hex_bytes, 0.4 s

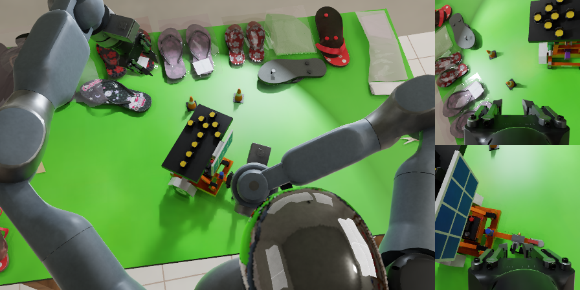R 63 1086 420, -4 93 37, 96 13 -23, 25. L -168 928 679, 36 92 17, -36 30 -89, 35. Camera 1206, 0 90 44, 100 0 0

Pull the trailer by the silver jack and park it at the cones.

71D7FA85D62A7129B2C188027FF7FE8008027FFAB4
